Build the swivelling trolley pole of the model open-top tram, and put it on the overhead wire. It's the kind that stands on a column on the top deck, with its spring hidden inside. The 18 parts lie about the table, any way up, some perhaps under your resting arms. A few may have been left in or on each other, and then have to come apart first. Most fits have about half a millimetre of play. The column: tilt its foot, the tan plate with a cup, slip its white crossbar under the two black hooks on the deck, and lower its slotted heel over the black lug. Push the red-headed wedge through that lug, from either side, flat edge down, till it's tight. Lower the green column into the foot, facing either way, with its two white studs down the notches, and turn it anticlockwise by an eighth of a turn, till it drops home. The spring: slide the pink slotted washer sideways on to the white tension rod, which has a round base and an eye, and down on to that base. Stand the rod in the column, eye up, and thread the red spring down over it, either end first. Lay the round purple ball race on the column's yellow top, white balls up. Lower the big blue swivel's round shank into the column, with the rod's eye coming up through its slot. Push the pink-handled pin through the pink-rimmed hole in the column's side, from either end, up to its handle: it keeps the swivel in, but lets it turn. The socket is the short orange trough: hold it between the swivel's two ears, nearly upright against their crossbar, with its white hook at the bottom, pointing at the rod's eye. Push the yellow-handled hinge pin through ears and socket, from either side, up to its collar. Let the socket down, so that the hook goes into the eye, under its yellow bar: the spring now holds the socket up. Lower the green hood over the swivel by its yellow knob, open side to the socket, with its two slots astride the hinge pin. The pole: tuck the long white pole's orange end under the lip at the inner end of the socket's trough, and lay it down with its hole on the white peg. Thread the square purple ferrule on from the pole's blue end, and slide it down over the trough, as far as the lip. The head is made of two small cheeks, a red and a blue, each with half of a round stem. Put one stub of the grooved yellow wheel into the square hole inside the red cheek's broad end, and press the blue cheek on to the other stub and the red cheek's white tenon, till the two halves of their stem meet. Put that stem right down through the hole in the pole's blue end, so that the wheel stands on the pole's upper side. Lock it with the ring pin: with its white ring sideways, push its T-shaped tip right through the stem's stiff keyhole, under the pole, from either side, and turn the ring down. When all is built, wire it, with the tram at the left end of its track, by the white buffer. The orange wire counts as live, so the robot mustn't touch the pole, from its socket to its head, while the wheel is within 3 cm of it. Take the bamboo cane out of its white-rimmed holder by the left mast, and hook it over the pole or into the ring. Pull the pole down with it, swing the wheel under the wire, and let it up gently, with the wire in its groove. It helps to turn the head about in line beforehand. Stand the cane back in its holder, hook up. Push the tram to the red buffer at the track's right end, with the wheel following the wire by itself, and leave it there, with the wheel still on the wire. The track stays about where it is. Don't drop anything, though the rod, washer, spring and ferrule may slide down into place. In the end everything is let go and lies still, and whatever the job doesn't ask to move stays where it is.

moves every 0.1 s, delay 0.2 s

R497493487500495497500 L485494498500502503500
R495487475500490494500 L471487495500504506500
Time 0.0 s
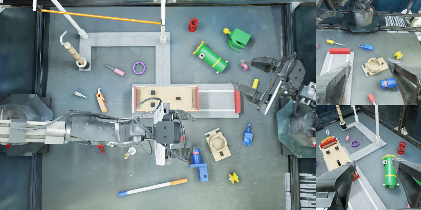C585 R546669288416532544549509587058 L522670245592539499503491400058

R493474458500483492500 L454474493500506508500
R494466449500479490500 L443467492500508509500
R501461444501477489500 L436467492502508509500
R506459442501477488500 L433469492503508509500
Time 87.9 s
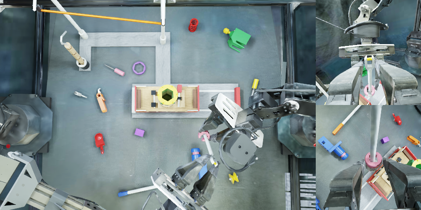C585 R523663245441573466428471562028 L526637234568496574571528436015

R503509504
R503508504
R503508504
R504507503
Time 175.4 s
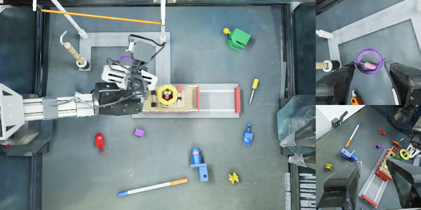C585 R559633237419553473449461576038 L468693299476572565589544485045

R467503509490503484508 L514453468530524516490
R459503512487503481508 L522453463531525514490
R454503515484503480509 L529457458531526514490
R452503514483502480505 L532461456532526515490
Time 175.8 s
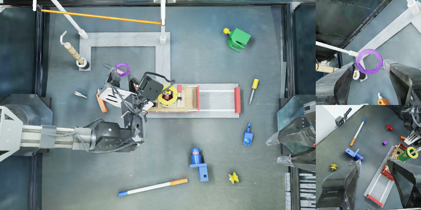C585 R553635237426560469445472578041 L469681292482546587571567480045

R450502515481501482507 L534464452532525514490
R450503516480500484505 L535464449532524513490
R450501519478500487506 L536465445531523511490
R450500519477499489500 L537465442530523508490
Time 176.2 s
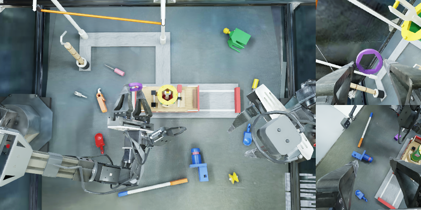C585 R534639243445570455444509582052 L480666275509505599548587491045

R450500519476498491500 L536466440529522506490
R451499519475497493500 L535466439529521504490
R458497517474493494500 L529470443525518502490
R465494515472490495500 L524472449521516500490
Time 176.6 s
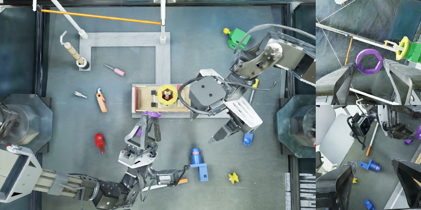C585 R518643248456564437447538576057 L491657259534477591536593510045

R478493503481491499500 L514481467512510498490
R489494492489494501500 L506489483505505497490
R497490490496496504500 L501494493501502497490
R501488492499497504500 L500495496
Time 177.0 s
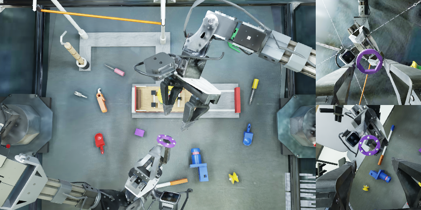C585 R503647252468544416448566554057 L500649243551456574535589529045

R503486496501498504500 L500495497
R503486498501499505500 L500495497
R503486498501499505500 L499496498
R504486498501499504500 L499497498
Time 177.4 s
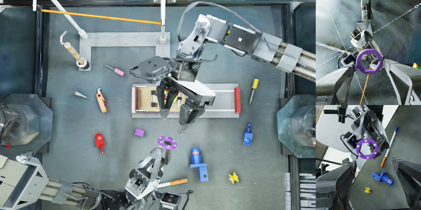C585 R502648251470541414447568551057 L501649242551455573536589529045

R504488499502500504500 L499498498
R503489499502500503500 L500498499
R502492499
R501497500
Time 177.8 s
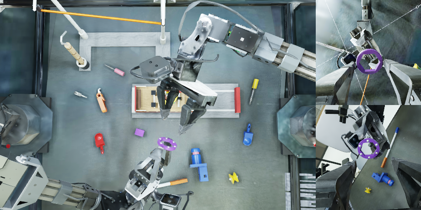C585 R502646250470541414445567551057 L501648241551455573537588529045

hold
hold
hold
hold
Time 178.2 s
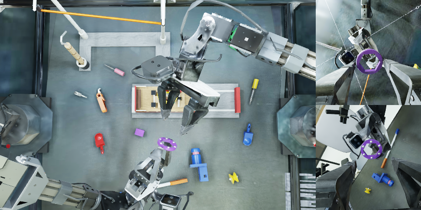C585 R503644250469541414444565551057 L501648241551455573537588529045

hold
R499502497
R499503495
R499503495
R500505493499499500500
R500507491
R500506492
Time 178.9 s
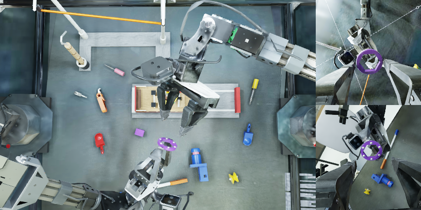C585 R502644249469541415444565552057 L501648241551455573537588529045

R500505492
R500504491
R499505491
R499506491
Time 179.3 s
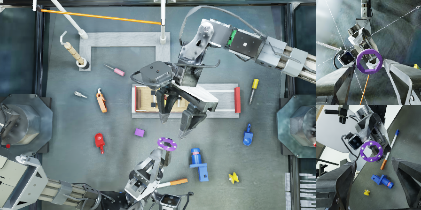C585 R502645248469541414444564552057 L501648241551455573537588529045

R499506490
R499505490
R498505490
R498506490
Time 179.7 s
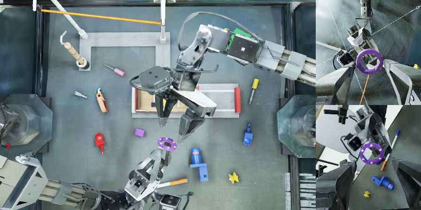C585 R501646246469541414444564552057 L501648241551455573537588529045

R499505492
R500505492
R499506491
R499505492
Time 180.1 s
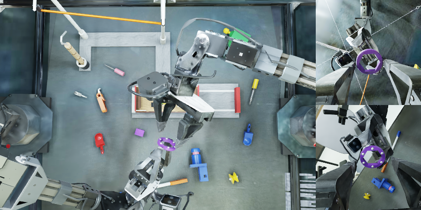C585 R500647243469541414443564552057 L501648241551455573537588529045

R500504494
R501504496
R501504497
R501502497
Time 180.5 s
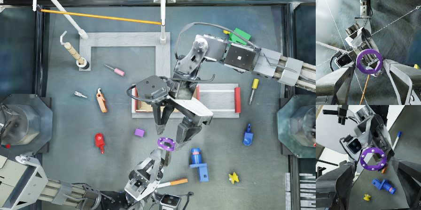C585 R500648241469541414443564552057 L501648241551455573537588529045

R501503497
R501502498
R501502498
hold
hold
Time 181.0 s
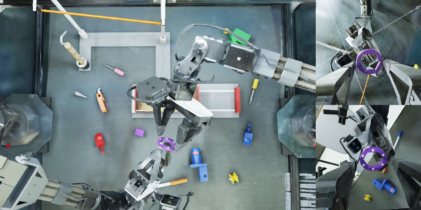C585 R500649241469541414444565551057 L501648241551455573537588529045

hold
hold
R499499500500500500460
R500500500500500500460
R500501501500500500460
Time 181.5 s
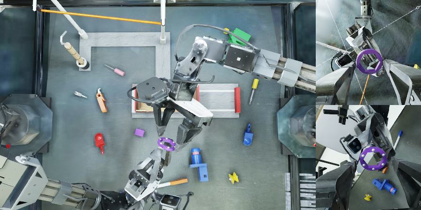C585 R500649241469541414444565551051 L501648241551455573537588529045

R500500500500500500460
R500500500500500500460
R500500501
R500500500
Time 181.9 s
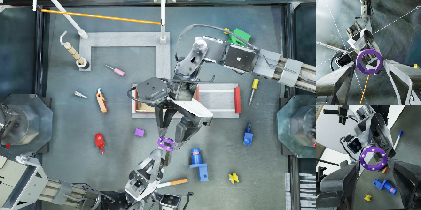C585 R500649241469541414444565551045 L501648241551455573537588529045

hold
hold
L500500500500500500514
L500500500500500500513
L500500500500500500512
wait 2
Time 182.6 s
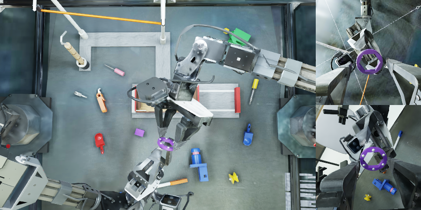C585 R500649241469541414444565551045 L501648241551455573537588529056

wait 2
L494504493
L490509485
L486513479
L485517477
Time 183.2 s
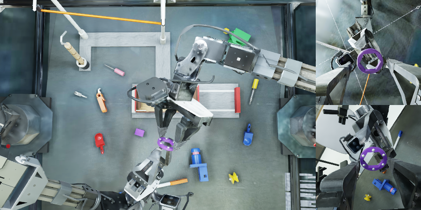C585 R500649241469541414444565551045 L500648240550455574538588529057

R500502506507497502490 L483530500493505503500
R500503513515494504490 L482540522485511505500
R500505522525490506490 L482541542477511506500
R499508527530487506490 L481538552474510506500
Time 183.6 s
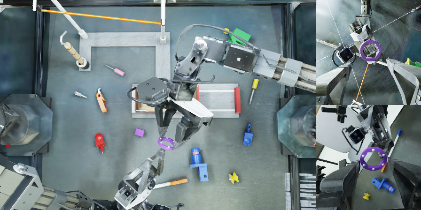C585 R500649242470544415442562553045 L495654236554459573540589521057

R498511532534486504490 L479537555471507503500
R498512535536486503490 L477537555469505502500
R498510537537486501490 L478534546471502500500
R497509540537487499490 L479531539475500500500
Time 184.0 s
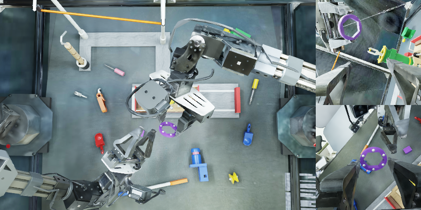C585 R501651251479570432430537560045 L489665251565485574539590484057

R497507541537488496490 L485522524486499501500
R497507542537489494490 L491514513495499502500
R498505535537489491490 L495510506
R498504530537489489490 L496509503500500503500
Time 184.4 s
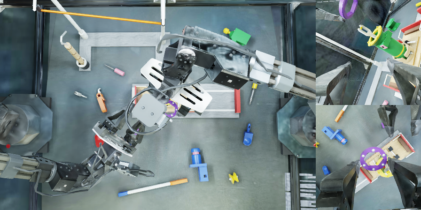C585 R501654263489593465419512558045 L484671262567503575542581459057

R498506518525493492490 L496508504501499503500
R497510509512498496490 L497508504501499503500
R498511507505501499490 L498506502
R499513508 L498506503
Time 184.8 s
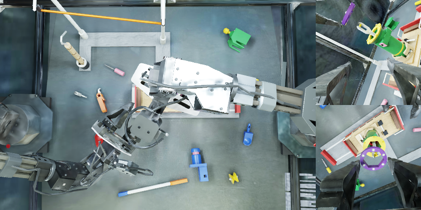C585 R501655270502600499413502549044 L483672263567504574541581459057

R500510507 L499504502
R500504507 L500503501
R501500506
R501499506
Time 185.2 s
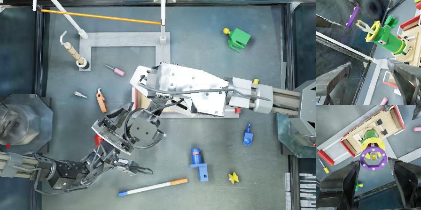C585 R500659271502600501413502549044 L482673263566505575540582459057

R501499506
R500499506
R500499505
R500499503
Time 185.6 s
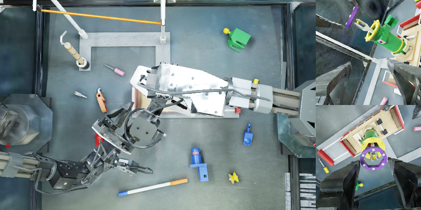C585 R500659271503600501413502549044 L482674263566505575540582459057

R500499503
R500500502
hold
hold
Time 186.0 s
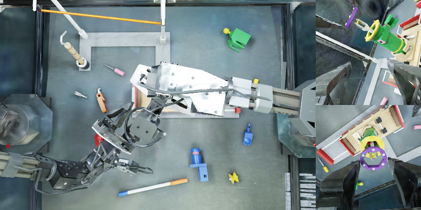C585 R500659272503600502413501550044 L482674263566505575540582460057

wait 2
R500502500
R500505500
R501508500
R502506500499500500490
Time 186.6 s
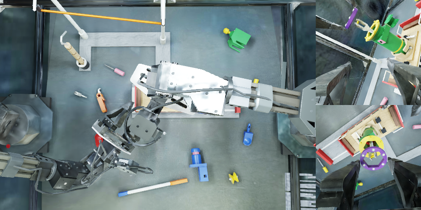C585 R500659272502600502413501550044 L482674263566505575540582460057

R502506500
R502506501
R502508501499499501490
R502506500
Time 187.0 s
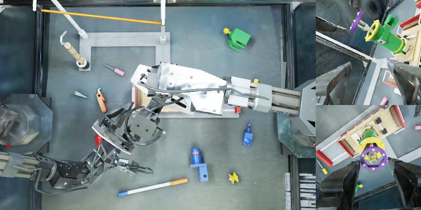C585 R500662273503600502413501550044 L482674263566505575540582460057

R502505501
R502507500
R502507500
R501507500
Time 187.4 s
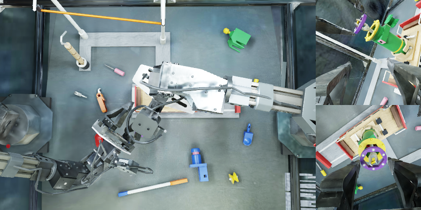C585 R500665273502600501413501550044 L482674263566505575540582460057

R501505499
R501504499
R502504499
R501504499
